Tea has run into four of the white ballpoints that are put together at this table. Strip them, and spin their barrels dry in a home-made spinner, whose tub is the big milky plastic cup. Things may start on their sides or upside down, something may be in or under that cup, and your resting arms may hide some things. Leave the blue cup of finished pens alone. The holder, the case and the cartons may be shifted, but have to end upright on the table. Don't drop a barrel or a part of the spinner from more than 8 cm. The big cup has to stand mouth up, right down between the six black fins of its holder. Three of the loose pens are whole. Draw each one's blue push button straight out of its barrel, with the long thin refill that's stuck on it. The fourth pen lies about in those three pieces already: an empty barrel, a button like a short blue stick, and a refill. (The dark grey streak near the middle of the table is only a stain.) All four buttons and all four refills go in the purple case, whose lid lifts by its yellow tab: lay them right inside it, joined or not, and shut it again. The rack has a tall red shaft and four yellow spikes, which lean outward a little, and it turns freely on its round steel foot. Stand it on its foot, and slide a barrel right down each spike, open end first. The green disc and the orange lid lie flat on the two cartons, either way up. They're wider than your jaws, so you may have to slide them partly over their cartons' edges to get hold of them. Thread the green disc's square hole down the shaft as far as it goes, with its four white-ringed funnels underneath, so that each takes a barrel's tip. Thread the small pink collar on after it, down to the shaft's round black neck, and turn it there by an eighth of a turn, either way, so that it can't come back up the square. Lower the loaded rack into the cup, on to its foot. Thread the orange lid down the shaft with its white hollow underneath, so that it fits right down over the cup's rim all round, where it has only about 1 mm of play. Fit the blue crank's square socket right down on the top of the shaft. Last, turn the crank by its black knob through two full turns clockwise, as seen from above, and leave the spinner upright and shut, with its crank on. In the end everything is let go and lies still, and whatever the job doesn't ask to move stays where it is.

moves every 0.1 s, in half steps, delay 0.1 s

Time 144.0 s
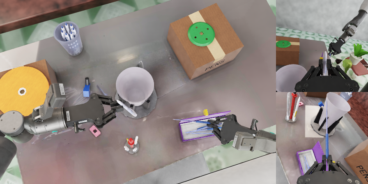C574 R553726291422547541519456587004e640628239 L490689295598505521521481404009e408640218

R525512500505494481497 L483542494505512514491
R535520498505492472497 L479558487507516520491
R525512500503494480497 L483542492505510514491
R523512499503494480497 L486542490505512514491
R533520500505492472497e507482506 L482558481508518518491
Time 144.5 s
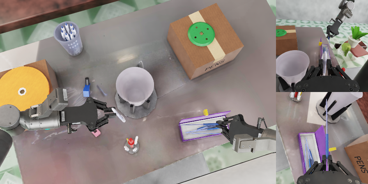C574 R560731291430560539505450587004e643623242 L485700293598517510512489401009e410641223

R525512500505494481497e504488501 L484544488505512514491
R522510501504494482497 L494542482502512511491
R529514501503494478497 L499550471504516511491e510500529
R528512503503494480497 L501550471502516511491e510498529
R518508500504494484497 L513530479501508506491
